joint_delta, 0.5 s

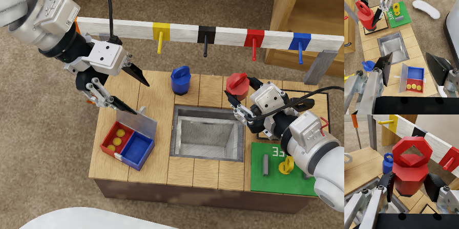R joints -5 29 -54 114 53 -10 8, 506 -41 398, 64 64 -43, 76 -62 20, 44. L joints 128 23 -93 -105 -50 10 60, 399 126 485, -5 -63 -78, -98 19 -9, 56. Camera 90 -6 1184, 38 9 -92, 22 -97 0

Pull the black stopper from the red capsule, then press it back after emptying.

R417658583506728448923456 L500500500500500500500501
